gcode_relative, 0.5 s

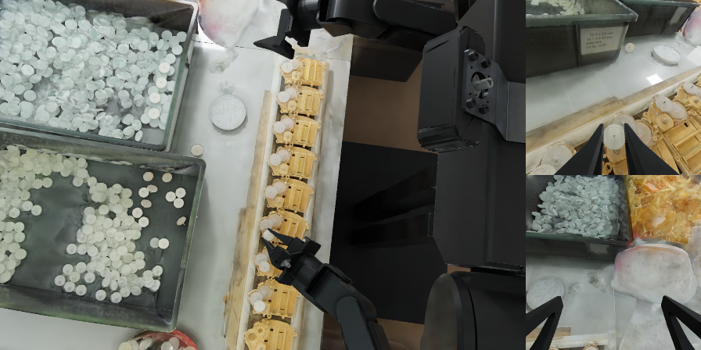R 399 -302 187, 83 -11 -55, -4 -99 14, 99. L 332 108 60, 74 -50 -45, -48 -86 17, 20. Base. Camera 340 146 931, 3 -18 -98, -99 -14 0

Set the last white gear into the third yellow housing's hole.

T2 G91 G1 X0.3 Y-5.3 Z-7.0 A0.0 B0.0 C0.0 S15.1
